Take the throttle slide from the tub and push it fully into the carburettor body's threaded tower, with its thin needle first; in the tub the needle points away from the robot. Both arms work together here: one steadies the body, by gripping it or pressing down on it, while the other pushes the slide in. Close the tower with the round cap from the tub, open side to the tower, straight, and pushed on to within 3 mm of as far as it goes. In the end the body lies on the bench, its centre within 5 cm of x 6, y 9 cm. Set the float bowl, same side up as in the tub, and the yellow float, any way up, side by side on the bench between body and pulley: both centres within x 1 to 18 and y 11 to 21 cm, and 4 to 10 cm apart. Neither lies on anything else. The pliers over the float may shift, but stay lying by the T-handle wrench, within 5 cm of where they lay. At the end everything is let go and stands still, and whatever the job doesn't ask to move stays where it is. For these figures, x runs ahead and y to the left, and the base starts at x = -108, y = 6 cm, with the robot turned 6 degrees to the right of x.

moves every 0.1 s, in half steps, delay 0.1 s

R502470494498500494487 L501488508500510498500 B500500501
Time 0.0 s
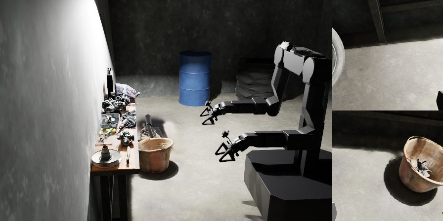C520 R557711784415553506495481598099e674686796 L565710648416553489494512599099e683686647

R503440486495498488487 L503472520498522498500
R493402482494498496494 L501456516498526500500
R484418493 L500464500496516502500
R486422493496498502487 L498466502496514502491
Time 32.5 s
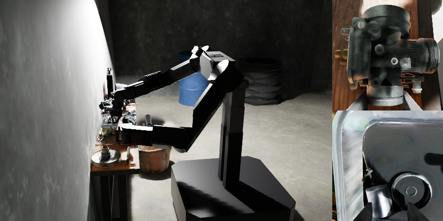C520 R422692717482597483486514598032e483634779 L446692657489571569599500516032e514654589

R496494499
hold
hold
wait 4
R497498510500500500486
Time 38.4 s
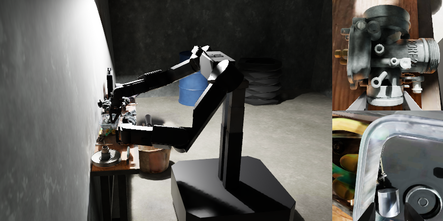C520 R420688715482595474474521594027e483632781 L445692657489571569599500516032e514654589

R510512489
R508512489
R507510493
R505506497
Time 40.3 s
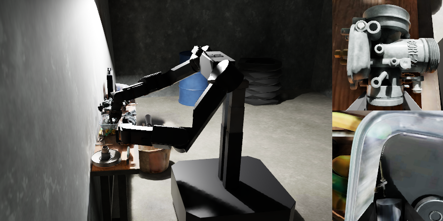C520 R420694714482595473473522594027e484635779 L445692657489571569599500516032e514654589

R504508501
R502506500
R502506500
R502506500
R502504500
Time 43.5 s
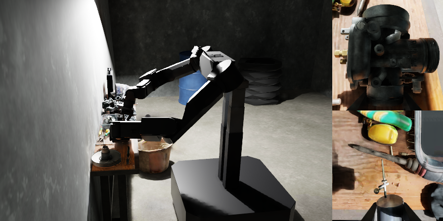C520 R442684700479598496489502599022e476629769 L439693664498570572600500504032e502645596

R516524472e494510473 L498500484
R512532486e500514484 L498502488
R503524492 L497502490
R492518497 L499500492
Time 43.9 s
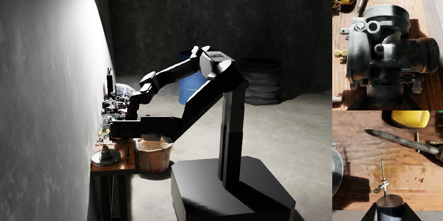C520 R445690696478598497489501599022e475632764 L439693663497570571600500504032e501643595

R493512495 Le493480491
R491504495 Le493480493
R489500492
R489494494 L501500504
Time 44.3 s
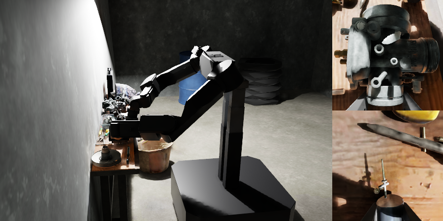C520 R445695696479598498488500599022e476635763 L438693662497571571600500505032e501641594

R489494494 L501500506
R492500497 L501500506
R494506497 L501500506
R496506499 L501500504e494484497
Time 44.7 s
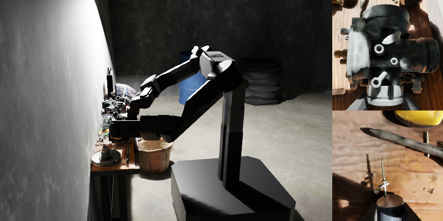C520 R444696696477597496488501599022e477636763 L438693662497571571600500505032e500640594

R498506500 L503500505e494486497
R500504502 L504502499
R500504502
R500504502
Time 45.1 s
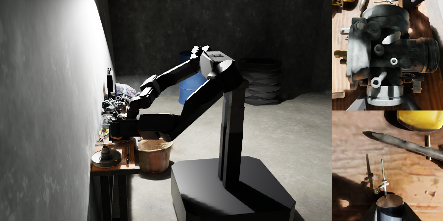C520 R444696695476597496488501599022e477636763 L438693663497571570600500504032e500639594

R500504502
R500504502
R500504502
R500504502
R500504502
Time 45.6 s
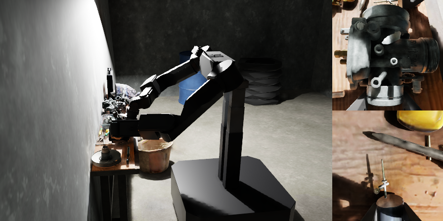C520 R444696695476597496488501599022e477637763 L438693662497571571600500504032e500639594

R500504502
R500504502
R500504502
R500504502
R500502502
R500500502
R500500502500502498525
R500500502500502500525
R498498502500502500521
R496492497
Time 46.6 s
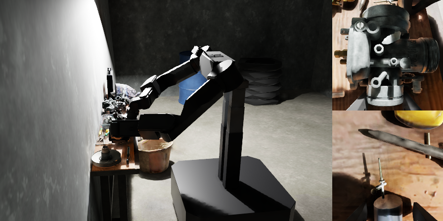C520 R444697696477597497489501599044e477637763 L438693662497571571600500504032e500639594

R492488497
R492488497
R492488497
R500482498499500510500
R506474499497500518500
R513478496496496528500
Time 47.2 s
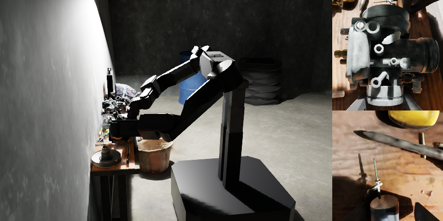C520 R444696696474596497491500600045e477638763 L438693662497571571600500504032e500639594

R516490500497496534500
R527508506497496532500
R529514506497496532500e542558518
R527508506495498532500e546560517
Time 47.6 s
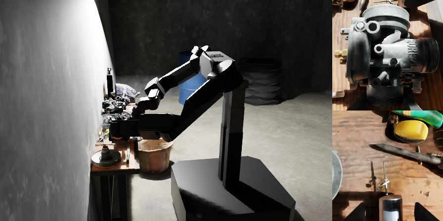C520 R443692695448585494489500599045e481643764 L438693662497571571600500504032e500639594

R527512506494500529500
R517500507495500534500
R517500509495500534500
R517502507495500534500e564562515
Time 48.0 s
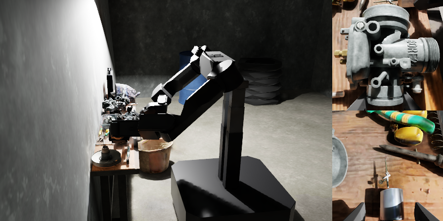C520 R446691695427567492489500599045e489654765 L438693662497571571600500504032e500639594

R519510509495500532500e577568515
R511520510497502518500
R503524508499504506500
R493508503
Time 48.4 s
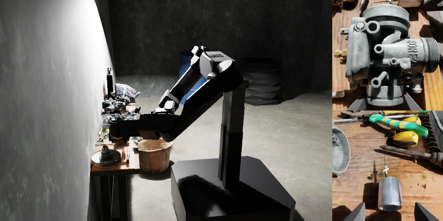C520 R448693696414550490488499599045e501664768 L438693662497571571600500504032e500639594

R497512504e528522500
R501520504e534524501
R503524508
R501514506
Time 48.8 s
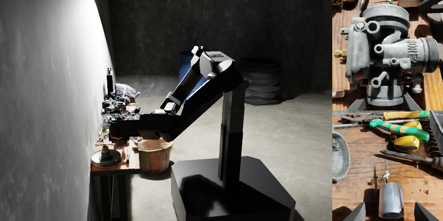C520 R447694695414549490488500599045e504667767 L438693662497571571600500504032e500639594

R499506506
R499502504
R501504504
R501504504
R501504504
R502504502
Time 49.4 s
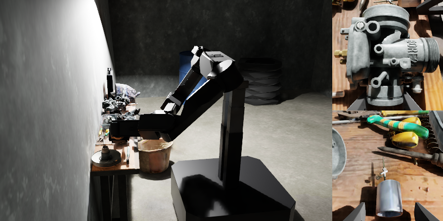C520 R447695696414550490489500599045e505667767 L438693662497571571600500504032e500639594

R502504502
hold
hold
hold
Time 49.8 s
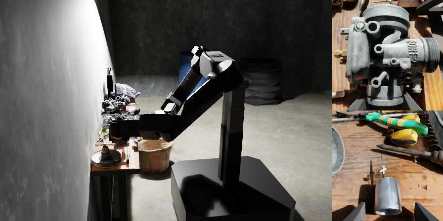C520 R447695696414550491489500599045e505668767 L438693662497571571600500504032e500639594

hold
R500500500500500500460
R500498500500500500460
R500500500500500500470
R500498500500500500479
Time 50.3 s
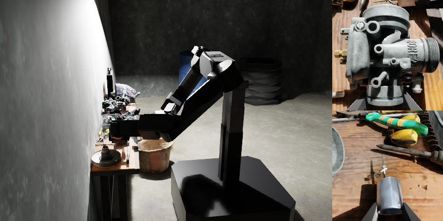C520 R447696696414550490489500599022e505668767 L438693662497571571600500504032e500639594

R500500500500500500479
R500498500500500500479
R510482497
R519464495
R539462471499500504490
R547458452499506508490e480508441
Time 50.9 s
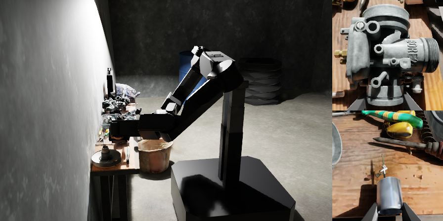C520 R451694697415552495493499600022e504668766 L438693662497571571600500504032e500639594

R543472444e491514438
R545496440496506499490
R545506458504518503490
R549516440502516500490e591572416
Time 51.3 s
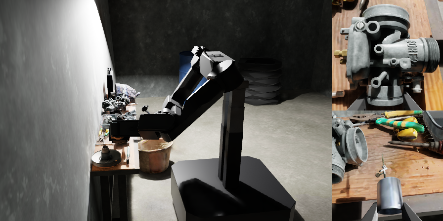C520 R459687689412548500500501600022e504671755 L438693662497571571600500504032e500639594

R536524461501512496490e597566445
R528522478499514494490
R508500475502510502490
R512498459498508502490e561528442
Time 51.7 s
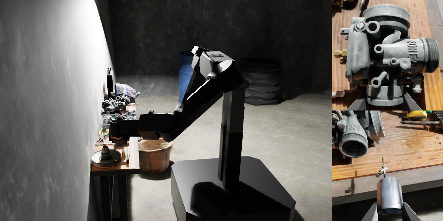C520 R466691681413549507508499600022e518682743 L438693662497571571600500504032e500639594

R519504464500506500490e572528450
R518514485497508493490
R493500491
R481494493e512502488
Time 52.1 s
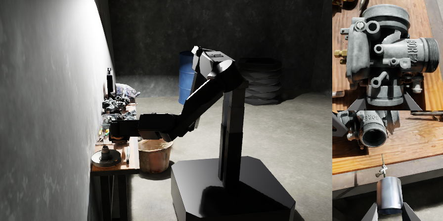C520 R470693675414550510511500599022e528686734 L438693662497571571600500504032e500639594

R477492491e514504484
R485494494
R491502495
R484498496
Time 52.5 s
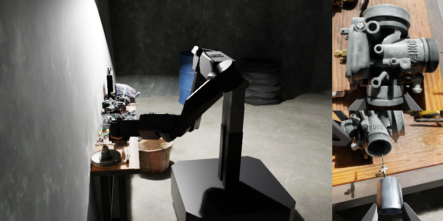C520 R466692673414549510512500599022e529686731 L438693662497571571600500504032e500639594

R485494494e508500489
R487488494e510502489
R496492497
hold
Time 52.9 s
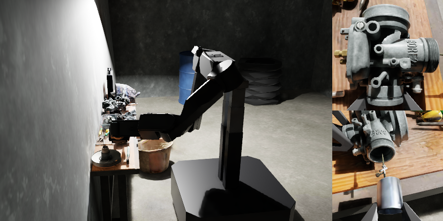C520 R464692673413549511512500599022e530686730 L438693662497571571600500504032e500639594

hold
R498496500
R498496500
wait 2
R486496500506502501490
R478494501510504501490
R474494500510506501490
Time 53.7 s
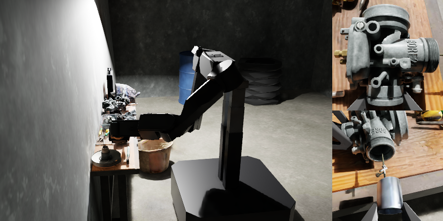C520 R464692673414549512513498599022e530686729 L438693662497571571600500504032e500639594

R472492500508504503490
R476488499505502505490
R478488499
R478490497
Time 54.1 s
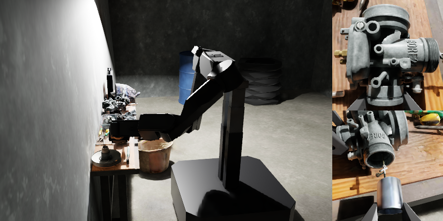C520 R461693673414548516515493599022e529686728 L438693662497571571600500504032e500639594

R474488496
R472488496
R478488497
R484488498
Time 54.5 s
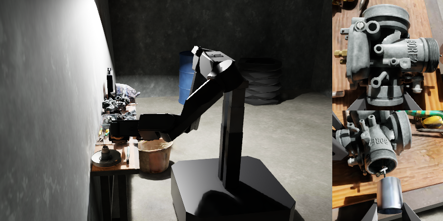C520 R458692673414549517515493599022e527685727 L438693662497571571600500504032e500639594

R490490497
R490490497
R490490497
R490490497
R492492499
R496496499
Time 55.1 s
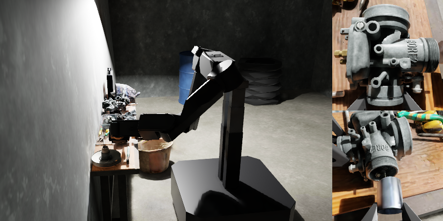C520 R457692673414548517515493599022e526685727 L438693662497571571600500504032e500639594

hold
hold
R496498499
R492498499
R490496499500502498490
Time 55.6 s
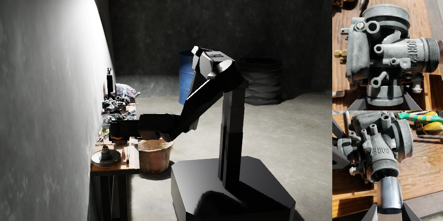C520 R457691673414548517515493599022e525684727 L438693662497571571600500504032e500639594

R488496498
R492494497
hold
R498500498
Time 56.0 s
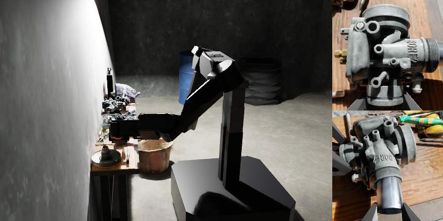C520 R455691672414548517516493599022e524684726 L438693662497571571600500504032e500639594

R497500493
R493500495500498500490
R490498499500496500490
R489498504502486502490
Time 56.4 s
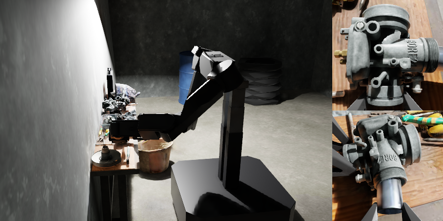C520 R454691671414549517515493599022e523683726 L438693662497571571600500504032e500639594

R489496506502478502490
R491492507502480502490
R493494503500486502490
R490494501500488502490
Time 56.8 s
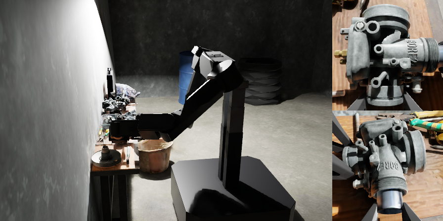C520 R451692672413549507504493600022e520683732 L438693662497571570600500504032e500639594

R490494503502490502490e474488527
R495494503502494502490e481490519
R498494502
R500494502
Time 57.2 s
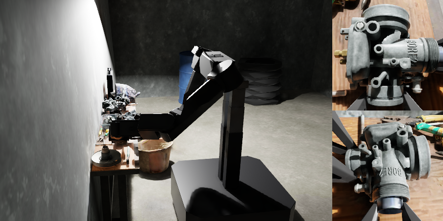C520 R450692672413549503500493600022e517681735 L438693662496571570600501505032e500639594

R500494502
R500494502
R500494502
R500494502
R500494502
R498496502
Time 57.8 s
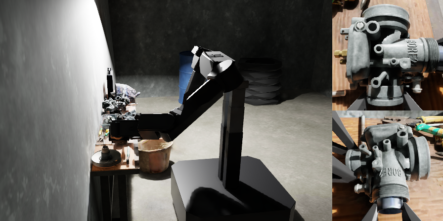C520 R450691672413549503499492600022e516681735 L438693662496571571600501505032e500639594

hold
hold
R498498500500500500515
R498498500500500500515
R498498500500500500513
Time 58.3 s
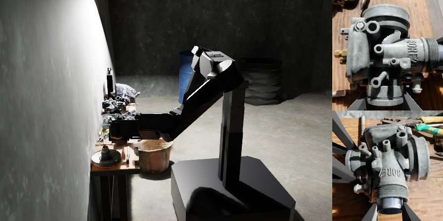C520 R450691672413549503499492600028e516681736 L438693662496571570600501505032e500639594

R501498496
R501498494
R501500496
hold
R508498499497496510500
R514496498493494521500
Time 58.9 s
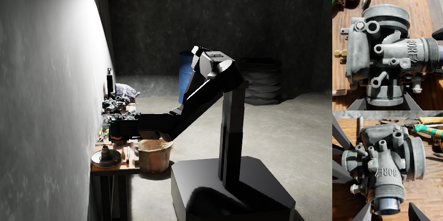C520 R449691673412547502499493600034e517681736 L437693662496571570600501505032e500639593

R526496502490494525500
R534510505489494519500
R537530509498496514483
R531538509502498512483
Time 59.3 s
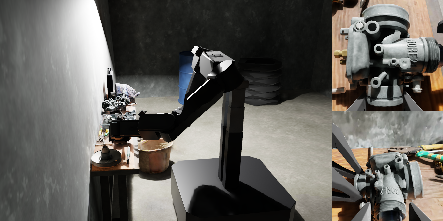C520 R450685672404527495495499600031e520683738 L438693661497571571600500505032e500639593

R521532505500500514473
R521538507502502512483 Le496488497
R521542509 Le496488497
R515540510503504492500 L499498496
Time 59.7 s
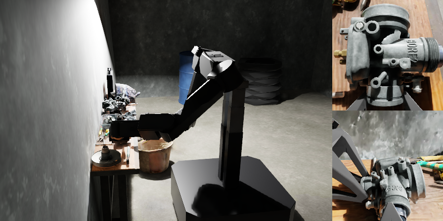C520 R451686671401511493493499600000e524684740 L438693663497570572600500505032e500638593

R497526506501502492500 L495496491
R483526504501502492500 L493496491
R475524506501504494500 L495496493
R469514506503504496500 L495496493
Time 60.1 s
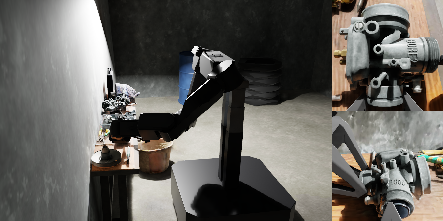C520 R450688671401513493493499600000e525685740 L438693663497570571600500504032e499638593

R471510506 L499498496
R473506506
R483502506
R491500505
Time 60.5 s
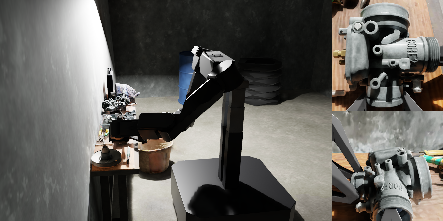C520 R445690671401514493493498600000e523684739 L438693662496571571600500505032e499637593

R515498506 L502498502
R535498509 L502498502
R554500506
R564498503
